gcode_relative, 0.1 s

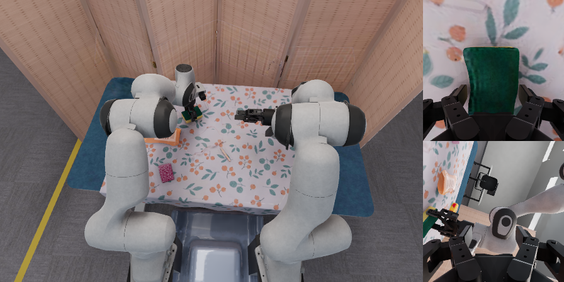R 525 -84 217, 4 100 3, -34 -1 94, 62. L 663 154 26, -1 0 -100, -87 -49 1, 72. Camera -136 12 1105, 51 2 -86, 3 -100 0

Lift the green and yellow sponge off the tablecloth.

T1 G91 G1 X0.0 Y0.0 Z0.0 A0.0 B0.0 C0.0 S85.0
T2 G91 G1 X1.2 Y0.0 Z0.1 A0.0 B0.0 C0.0 S32.0
